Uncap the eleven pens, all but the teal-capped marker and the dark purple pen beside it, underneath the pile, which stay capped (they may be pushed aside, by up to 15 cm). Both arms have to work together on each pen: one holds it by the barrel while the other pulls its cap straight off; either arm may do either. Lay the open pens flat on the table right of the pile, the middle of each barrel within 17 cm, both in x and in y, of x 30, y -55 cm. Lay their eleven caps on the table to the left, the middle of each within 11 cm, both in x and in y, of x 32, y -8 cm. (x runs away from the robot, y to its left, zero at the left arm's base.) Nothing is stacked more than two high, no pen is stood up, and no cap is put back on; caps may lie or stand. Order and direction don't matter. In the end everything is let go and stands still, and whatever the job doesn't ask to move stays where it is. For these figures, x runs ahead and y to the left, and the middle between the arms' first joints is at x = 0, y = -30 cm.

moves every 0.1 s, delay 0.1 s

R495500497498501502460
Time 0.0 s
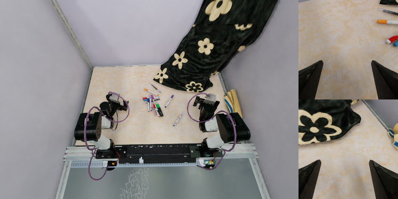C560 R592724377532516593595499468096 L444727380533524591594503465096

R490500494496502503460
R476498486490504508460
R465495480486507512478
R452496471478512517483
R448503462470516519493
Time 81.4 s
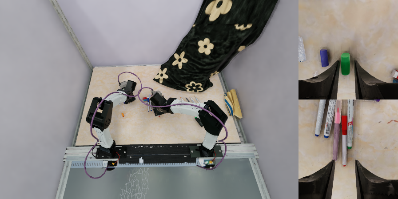C560 R507735357480586547593503536039 L453742386479586547590498543028

L495511488494500502500
R501502499 L494511488494500502500
R501502499 L494512488494500502500
R501502499 L494512488494500502500
R501502498 L495512488494500502500
R501502499 L495512488494500502500
R501501499 L495512488494500502500
R501501499 L494512488494500502500
R501501499 L494511488494500502500
R501501499 L494511488494500502500
R501501499 L495512488494500502500
R501501499 L495512488494500502500
R501501499 L495512488494500502500
R501504499499500499487 L494512488494500502500
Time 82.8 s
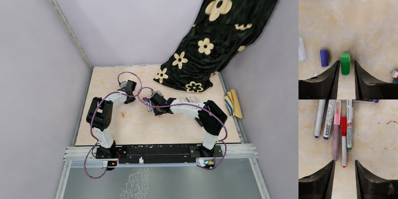C560 R506735357480586547594502535039 L453742386479586547590498543028

R502507499498500498487 L494511488494500502500
R502508499498500498491 L494511488494500502500
R502509498 L495511488494500502500
R502507499498500498500 L495512488494500502500
R502507499 L495512488494500502500
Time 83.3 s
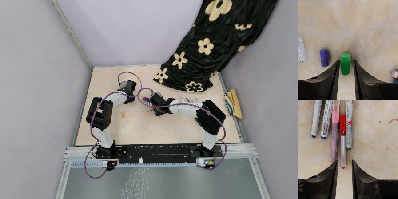C560 R507737357482587546594501535027 L453742386479586547590498543028

R502509498498500498500 L494512488494500502500
R502509498498500498500 L494511488494500502500
R502507498 L494512488494500502500
R502508498498500498500 L495512488494500502500
R502509498 L495512488494500502500
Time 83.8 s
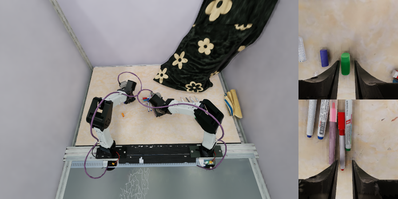C560 R507740357484588544594499535027 L453742386479586547590498543028

R502509498498500498500 L495512488494500502500
R502509498498500498500 L494511488494500502500
R503511497498500497500 L494512488494499502500
R504512497497500497500 L494512488494500502500
R504515496497500496500 L495512488494500502500
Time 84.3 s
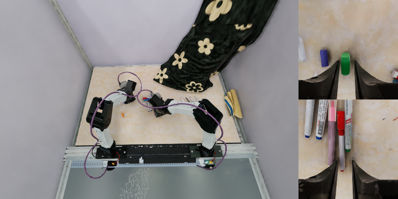C560 R508742356485588544593498535027 L453742386479586547590498543028

R505518496496500496500 L494512488494500502500
R500500500500500500500 L495511488494500502500
L494512488494500502500
L495512488494500502500
L494512488494499502500
R500501500500500500474 L497484494497500501500
R500502500500500500474 L500457500500500500500
R501502500500500500484 L506438500502500494500
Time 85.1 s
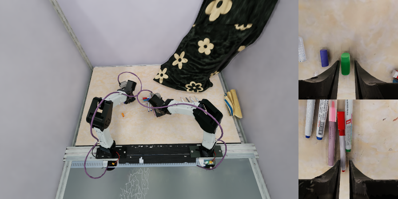C560 R507742356485588544593498535008 L453742384478587544590501543028

R501502499500500499493 L514419504506499487500
R501478499500500499493 L527424506512498474540
R501455499499500499493 L536441504514497465540
R501434500497494504493 L542461500513497459540
R500418502495489511493 L546474499513497456515
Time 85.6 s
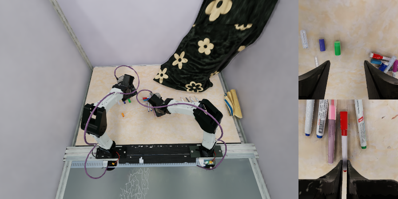C560 R507739356486589543593497536008 L459723385493586551589482543069

R502426500491480518493 L549475502514497453510
R505442498486472522493 L552467508517497451500
R506462494484469522493 L553458512520497450500
R501472489484467521493 L554451515522497449500
R495473486488471519493 L556449511522497450500
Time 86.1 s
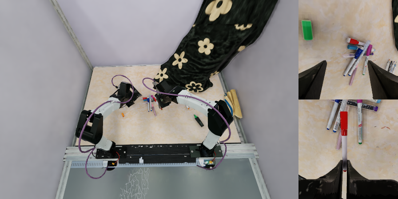C560 R509719359463589529584519550008 L472725381526576559568442544081

R490472488492475518493 L558447507522498451500
R491478491495482513493 L558449497520499461500
R494484493497488509493 L557451490518500469500
R496488495498492506493 L548456487515500478500
R497489497499494505493 L538462487512498484500
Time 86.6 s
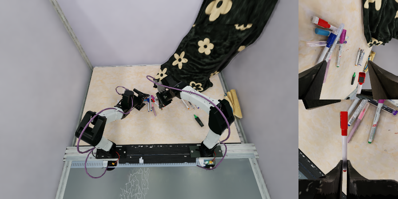C560 R508714356448585512570534563008 L490722376549553569540416537081

R497490498499495505493 L526466491510497488481
R497490499499496505493 L520469494509497490481
R497490499499496505493 L513469500508497491486
R498490499499496504493 L508471504507497491500
R498490500499496504493 L505472505506498492500
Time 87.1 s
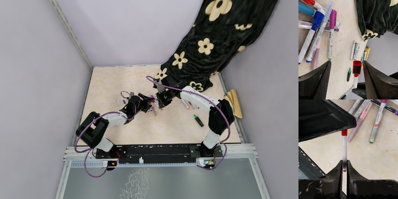C560 R508714356447584511569535564008 L498720371551548571535413533062

R498490500499497504493 L505472505506499492500
R498490500499497504493 L505473504506500492500
R497489500500497505493 L506473503506500492500
R497489500500497505493 L506473503506500492500
R497489500500497504493 L506473503506500493500
R498489500500497504493 L506474503506500493500
R497489500500497505493 L506474503506501493500
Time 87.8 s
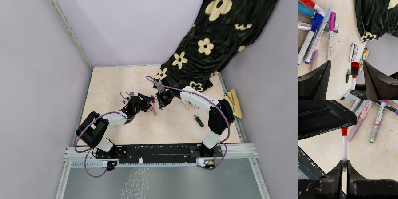C560 R508714355447584511569535564008 L498720372550547572534412534062

R497489500500497505493 L506474503506501493500
R498489500500497505493 L506474502506501492500
R497489500500497505493 L506473502506501492500
R497489500500497504493 L506474502506501492500
R497489500500497504493 L506473503506501493500
R498489501500497505493 L506473503506501493500
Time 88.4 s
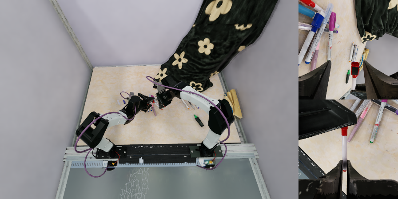C560 R508714355447584511569535564008 L498720372550547573534412533062

R498489500500497505493 L506473503506501493500
R497489500500497505493 L507473502506501492500
R497489500500497504493 L506473502506501492500
R497489500500497504493 L506475502505501493500
R498489500500497504493 L506480502504501494500
R498489501500497505493 L506483501503501495500
R497489501500497505493 L506483501503501495500
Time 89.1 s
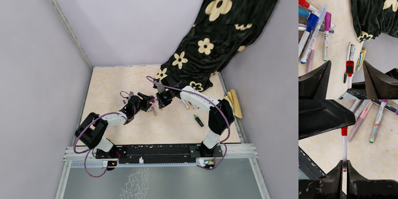C560 R508714355447584511569535564008 L498718372551545574532411532062

R497489500500497505493 L505483501503501495500
R497489500500497505493 L506483501503501495500
R499495500500498502493 L507490502503501495475
R500501500500500500493 L509496503503501495475
L509495503503501495482
L508497501502501496500
L506495501502501496462
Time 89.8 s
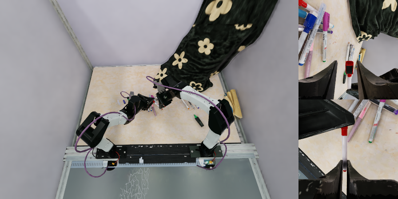C560 R509715356449585512570533564008 L499718372551544574532410531038

L506492501503501496462
L505493501502501497477
R499498500 L504496500501501498487
R499498499 L504496500501501498487
R499498499 L504496500501501498487
R499498499 L504496500
R499498499 L504496500
R502498496 L499496505
R505498493 L494496510
R511498486 L486496518
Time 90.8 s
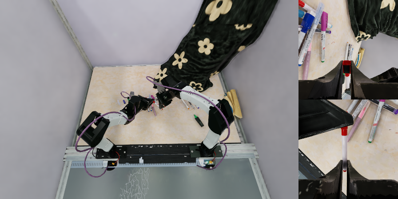C560 R509715356449585511569533564008 L500718373552542574530410530014

R517496480 L480494524502501498490
R525493474 L474491532503500497490
R531492469498499498493 L467491539503497498490
R538494468497499497493 L455493540501495505490
R535494477500500498493 L463489527501502509490
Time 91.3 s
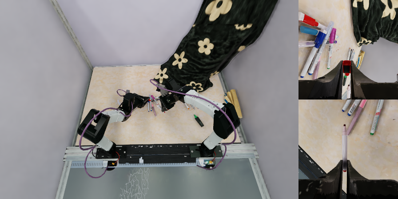C560 R515716349448584512570535562008 L486721382549544575529411534014

R541502495504503495493 L460490509497507519490
R547507511506506492493 L452495494493509528490
R554513528509509488493 L443498483490509535490
R558516537511511486493 L439501477487509539490
R560517541513512485493 L436510473484509542490
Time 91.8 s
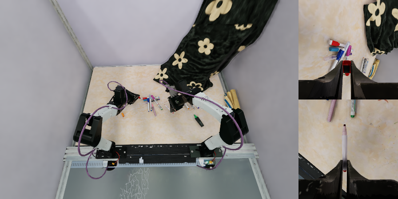C560 R532720354456588520579526555008 L469720382537562569554425539014

R559517544514512484493 L432515471482507544490
R555522543514511484493 L428516470482507545490
R550527541513509485493 L426512470483506545490
R537535530510506488493 L425510473484506544490
R526537522508503491493 L426510475485505543490
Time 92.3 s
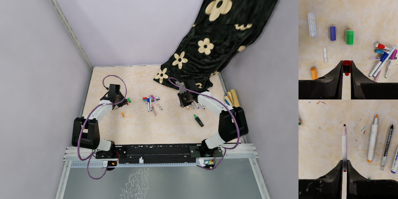C560 R551730368475590537590507544008 L446728373503586551584470546014

R514530515506501494493 L442520482489504534490
R507522513506500496493 L457530488492503525490
R505514512506500497493 L473533492494502515490
R504511510505500498493 L483531494496501509490
R504511507504499498493 L489520501500501505490
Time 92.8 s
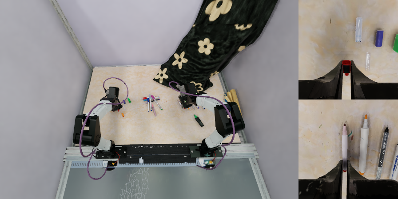C560 R553740370478589540590504543008 L432740366480590540590501543014

R505512506503499498493 L493513506502500503490
R505512504502499497493 L494512505502500502490
R506514502501500497493 L494513504
R506514499499500497493 L494512500
R500500500500500500493 L500500500500500500490
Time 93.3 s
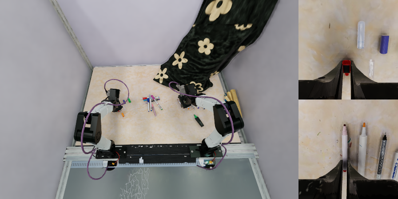C560 R552741372476587544590503543008 L432742369479587546591499542014

R500500500 L500500500500500500490
R500499498 L499496498
L498496498
R501500498499500500514 L498496498499499500514
R502500499499500500514 L497496498499499500514
R502500499499500500513 L497496498499499500513
